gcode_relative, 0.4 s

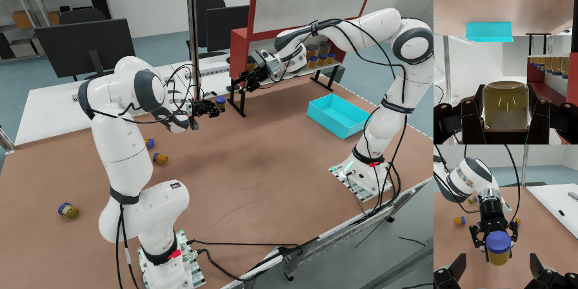R 476 -28 379, 19 87 -47, 98 -21 -1, 88. L 487 48 278, -1 -97 -22, 100 0 0, 53. Camera -399 491 950, 66 -31 -69, -42 -91 1

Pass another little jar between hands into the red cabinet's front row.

T1 G91 G1 X0.0 Y0.0 Z0.0 A0.0 B0.0 C0.0 S87.9
T2 G91 G1 X0.2 Y1.0 Z-0.5 A-0.1 B0.0 C0.4 S11.8
